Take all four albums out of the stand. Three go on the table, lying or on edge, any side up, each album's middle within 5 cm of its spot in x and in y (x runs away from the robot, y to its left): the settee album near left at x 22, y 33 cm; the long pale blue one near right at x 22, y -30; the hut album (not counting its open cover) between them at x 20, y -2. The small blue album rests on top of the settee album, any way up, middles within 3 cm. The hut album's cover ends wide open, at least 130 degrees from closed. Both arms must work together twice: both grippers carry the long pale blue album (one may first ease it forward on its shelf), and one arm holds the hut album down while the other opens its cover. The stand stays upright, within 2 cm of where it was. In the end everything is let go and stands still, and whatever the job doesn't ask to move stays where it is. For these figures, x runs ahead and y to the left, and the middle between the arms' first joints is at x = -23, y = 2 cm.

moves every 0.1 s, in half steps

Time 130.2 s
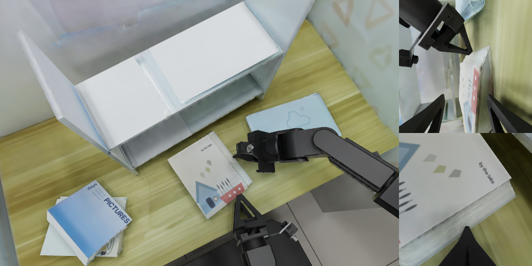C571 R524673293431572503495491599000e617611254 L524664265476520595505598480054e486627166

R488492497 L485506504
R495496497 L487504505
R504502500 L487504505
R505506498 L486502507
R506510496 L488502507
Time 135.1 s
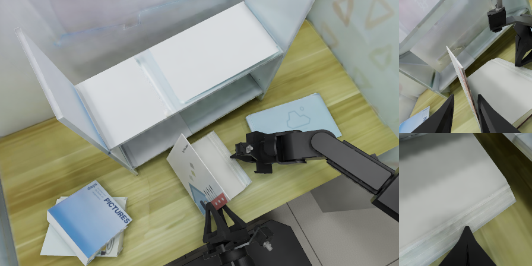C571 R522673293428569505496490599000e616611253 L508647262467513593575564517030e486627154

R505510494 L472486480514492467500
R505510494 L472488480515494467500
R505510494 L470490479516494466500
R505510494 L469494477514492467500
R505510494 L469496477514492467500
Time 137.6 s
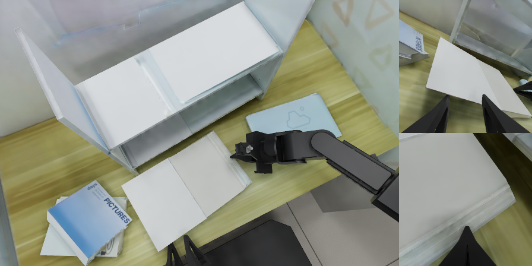C571 R522673293428569505496490599000e616611253 L488661242465512593582456536041e484621132

R505510494 L500512496
R505510494 L500510496
R505510494 L500510496
R505510494 L500510496
R505510494 L501508498
R505510494 L501504498
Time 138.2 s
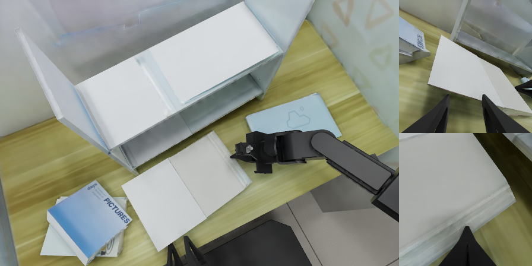C571 R522673293428569505496490599000e616611253 L488662242465513593582457537041e484621132

R505510494
R505510494
R505510494
R505510494
R505510494
R503498499 L509492482
R498486504 L515486463
R506462505 L504462453
R511440510501504503500 L486436460
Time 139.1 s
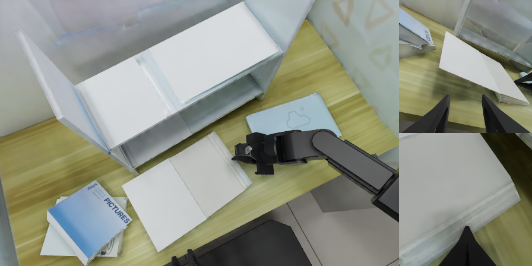C571 R523673291432573502496493600000e617611253 L489661234465516592582457538041e485618125

R517434515505504504500 L481440484507500503500
R513430528507502508500 L492462503508500502500
R508434535509502509500 L502482510
R505444531509502509500 L502484510
R504452524507500508500 L502484510
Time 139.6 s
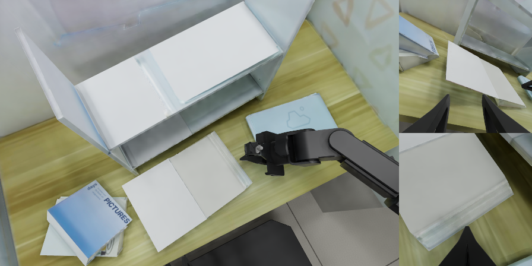C571 R528667290432573502496494600000e622611250 L487657232465514593582457538041e483616121

R504454524506502507500 L502484510
R503452526506502507500 L503488508
R503452526507502508500 L502492505
R503454526508502506500 L503496504
R501458527508502506500 L501496503
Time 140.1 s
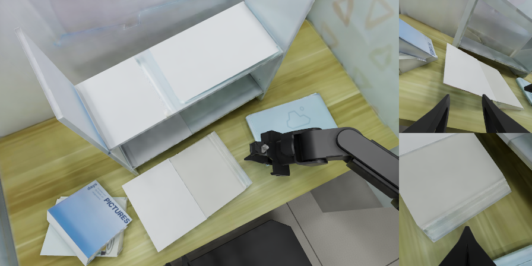C571 R530665289432573502496494600000e625610250 L487656232465513593582457537041e483616121

R494462526507502508500
R494464526506502507500
R494466526506502505500
R493464528507502508500
R493464528507500508500
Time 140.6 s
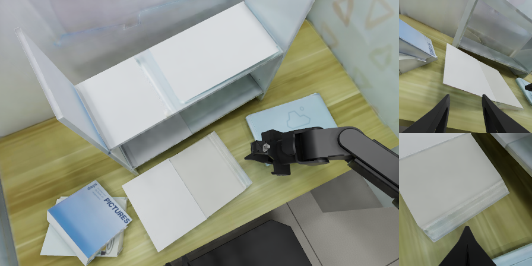C571 R530663290431572503497493600000e625610250 L487655232465513593582457537041e483616121

R497472525507500503500
R496482518
R491482514
R494490508
R498496504
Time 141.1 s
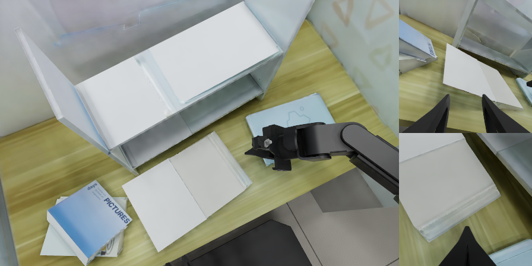C571 R529660292430571504497491600000e625609251 L487655232465513593582457537041e483616121

hold
hold
hold
hold
hold
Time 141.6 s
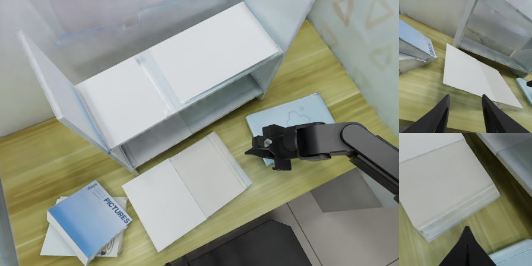C571 R529660292430571504497491600000e625609251 L487655232465513593582457537041e483616121

hold
hold
hold
hold
hold
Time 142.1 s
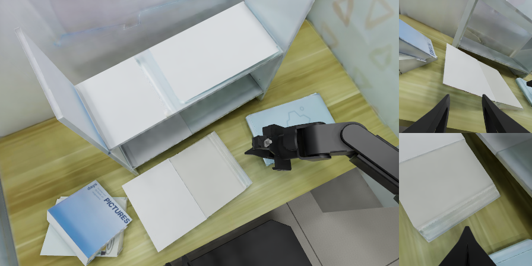C571 R529660292430571504497491600000e625609251 L487655232465513593582457537041e483616121

hold
hold
hold
hold
hold
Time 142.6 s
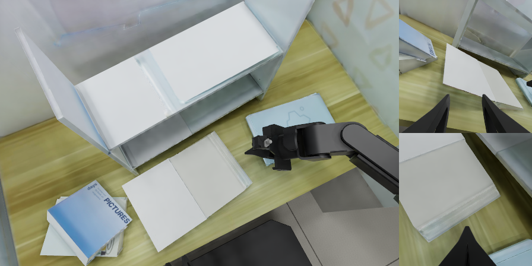C571 R529660292430571504497491600000e625609251 L487655232465513593582457537041e483616121

done
